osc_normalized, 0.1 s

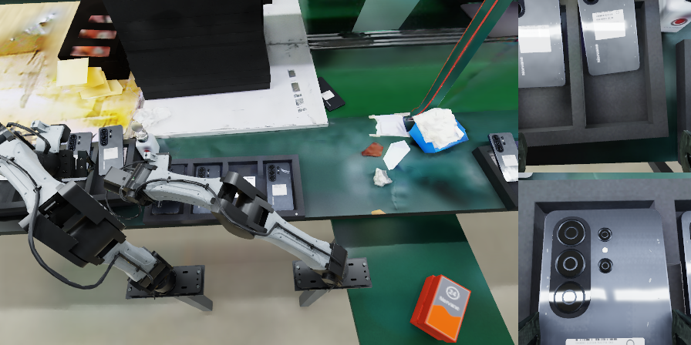R 272 235 64, 56 -2 -83, -1 -100 2, 78. L 268 451 201, 45 -2 -89, 0 -100 2, 97. Camera -157 -39 880, 49 0 -87, -4 -100 -2

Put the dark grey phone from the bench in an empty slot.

[0.004, 0.007, -0.031, 0.003, 0.009, -0.005, 0.23, 0.000, 0.000, 0.000, 0.000, 0.000, 0.000, -1.00]
